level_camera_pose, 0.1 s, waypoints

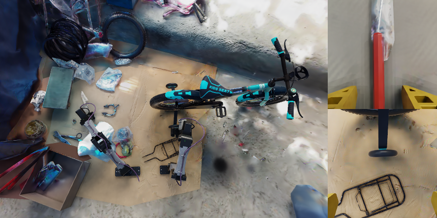R 214 1394 300, -4 89 45, 100 1 5, 93. L -537 1685 478, -18 88 45, 92 -1 40, 42. Camera 1699, 6 95 31, 100 -7 0
R553849325496589545600501505093 L366921369482588545592499540042

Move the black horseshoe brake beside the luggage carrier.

L370908369480586547592500540050
